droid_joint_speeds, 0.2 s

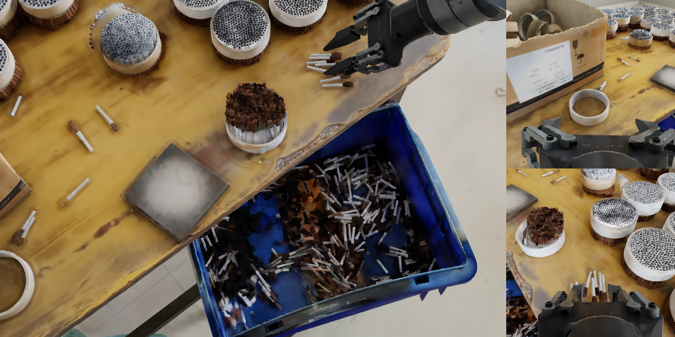R joints -1 35 -45 80 39 -19 -46, 549 -177 12, 22 60 -77, 94 -35 0, 35. L joints 108 -80 -73 -135 -14 34 44, 304 335 80, 79 -21 -57, -25 -97 0, 103. Camera 143 78 904, 31 -11 -95, -33 -95 0

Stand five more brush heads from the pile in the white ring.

[-0.01, 0.02, -0.01, -0.02, 0.00, 0.02, 0.01, 0.65, 0.00, 0.00, 0.00, 0.00, 0.00, 0.00, 0.00, 0.00]
